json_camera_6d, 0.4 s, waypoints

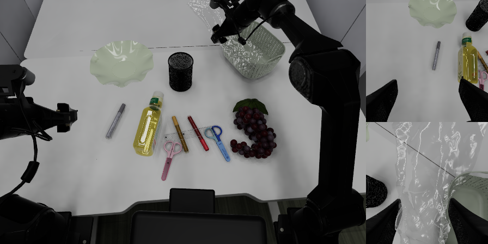R 125 -282 810, -31 4 95, 77 -58 28, 63. L -279 -15 544, 8 -9 99, 100 0 -8, 84. Camera 697, 1 -54 -84
{"right": {"position": [0.125, -0.282, 0.810], "rotation": [-0.564, -0.813, -0.145, 0.766, -0.580, 0.277], "gripper": 0.063}, "left": {"position": [-0.279, -0.015, 0.544], "rotation": [-0.006, -0.996, -0.094, 0.997, 0.002, -0.080], "gripper": 0.084}}

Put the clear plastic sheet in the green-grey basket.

{"right": {"position": [0.221, -0.377, 0.860], "rotation": [-0.309, -0.892, -0.331, 0.915, -0.374, 0.153], "gripper": 0.023}, "left": {"position": [-0.196, -0.045, 0.621], "rotation": [0.073, -0.993, 0.093, 0.993, 0.064, -0.099], "gripper": 0.084}}
